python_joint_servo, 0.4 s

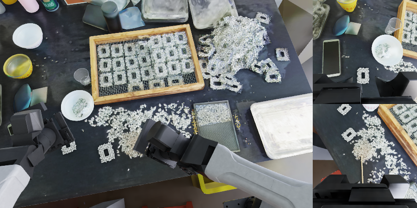R joints 49 91 62 -36 -3 -7, 217 -53 69, 24 35 -90, 83 -56 1, 32. L joints -4 86 54 -28 -8 -17, 326 294 64, 51 11 -85, 25 -97 3, 73. Camera 144 -8 763, 34 -5 -94, -18 -98 -1
right.servo_j([0.855, 1.585, 1.088, -0.633, -0.045, -0.116])
right.gripper.move(0.032)
left.servo_j([-0.072, 1.492, 0.942, -0.492, -0.146, -0.291])
left.gripper.move(0.073)

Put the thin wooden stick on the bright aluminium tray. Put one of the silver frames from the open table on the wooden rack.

right.servo_j([0.878, 1.643, 1.044, -0.557, -0.062, -0.135])
left.servo_j([-0.079, 1.529, 0.906, -0.473, -0.164, -0.304])
